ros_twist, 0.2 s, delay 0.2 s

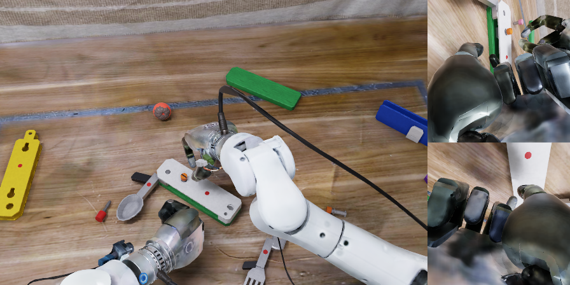R 532 7 67, 1 20 -98, -100 2 0, 9, tips -5 -150 240, -6 -165 240, 5 -144 145, 30 -140 147, 46 -147 132. L 433 55 47, 82 14 -56, 28 -95 16, 17, tips -44 150 231, -42 177 229, -22 150 141, 1 149 140, 15 160 128. Camera 29 42 881, 57 -9 -82, -15 -99 0

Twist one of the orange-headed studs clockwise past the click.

right_twist: {linear: {x: -0.001, y: -0.117, z: -0.016}, angular: {x: -0.30, y: -0.03, z: 0.21}}
right_gripper: {position: 0.000}
right_thumb: {thumb_x: 0.000, thumb_y: 0.000, thumb_z: 0.000}
right_index: {index_x: 0.000, index_y: 0.000, index_z: 0.000}
right_middle: {middle_x: 0.000, middle_y: 0.000, middle_z: 0.000}
right_ring: {ring_x: 0.000, ring_y: 0.000, ring_z: 0.000}
right_little: {little_x: 0.000, little_y: 0.000, little_z: 0.000}
left_twist: {linear: {x: 0.059, y: -0.017, z: 0.020}, angular: {x: -0.10, y: 0.31, z: 0.21}}
left_gripper: {position: 0.019}
left_thumb: {thumb_x: 0.000, thumb_y: 0.000, thumb_z: 0.000}
left_index: {index_x: 0.000, index_y: 0.000, index_z: 0.000}
left_middle: {middle_x: 0.000, middle_y: 0.000, middle_z: 0.000}
left_ring: {ring_x: 0.000, ring_y: 0.000, ring_z: 0.000}
left_little: {little_x: 0.000, little_y: 0.000, little_z: 0.000}
